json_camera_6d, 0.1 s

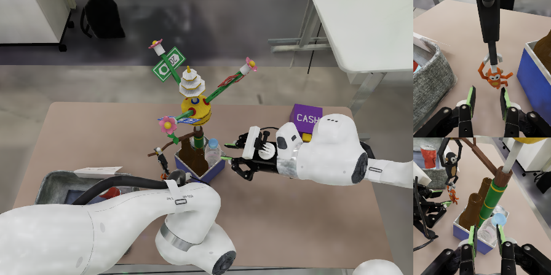R 60 41 838, -78 -7 63, 25 -95 20, 33. L -118 155 931, -46 -37 81, 87 -35 34, 41. Camera 952, 0 -51 -86
{"right": {"position": [0.060, 0.041, 0.838], "rotation": [-0.579, -0.312, -0.753, 0.250, -0.947, 0.201], "gripper": 0.033}, "left": {"position": [-0.118, 0.155, 0.931], "rotation": [-0.160, -0.861, -0.483, 0.874, -0.351, 0.337], "gripper": 0.041}}

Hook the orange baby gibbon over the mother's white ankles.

{"right": {"position": [0.060, 0.041, 0.838], "rotation": [-0.579, -0.312, -0.753, 0.250, -0.947, 0.201], "gripper": 0.033}, "left": {"position": [-0.106, 0.161, 0.902], "rotation": [-0.155, -0.861, -0.485, 0.875, -0.348, 0.338], "gripper": 0.041}}
